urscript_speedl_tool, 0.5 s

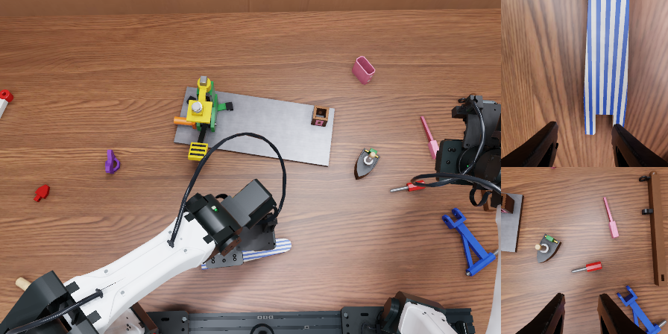R 343 681 253, 3 89 45, 100 0 -6, 27. L -47 839 135, 0 100 8, 11 8 -99, 40. Camera 912, 0 95 33, 100 0 0

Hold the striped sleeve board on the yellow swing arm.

speedl(in_tool([0.000, 0.000, -0.001, 0.00, 0.00, 0.00]), a=5) # right
rq_move(180) # right
speedl(in_tool([-0.006, 0.012, 0.000, -0.04, -0.02, -0.03]), a=5) # left
rq_move(143) # left
